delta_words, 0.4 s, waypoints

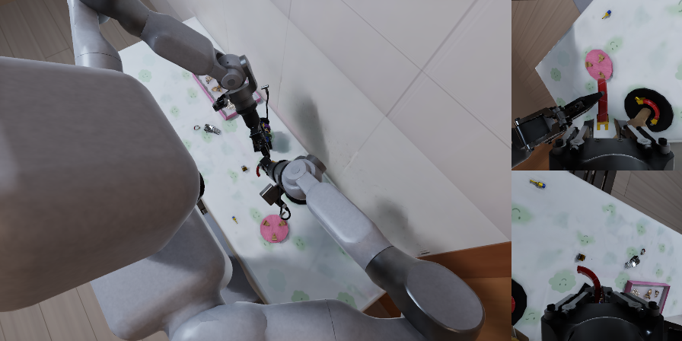R 17 870 373, -32 82 48, -67 -55 50, 9. L 43 851 397, 39 72 -58, 5 61 79, 29. Camera 1105, 0 93 38, 100 0 0

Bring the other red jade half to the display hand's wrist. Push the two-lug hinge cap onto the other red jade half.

R tipaway 0 close 9 L left 2 up 142 away 6 tipright 1 open 1
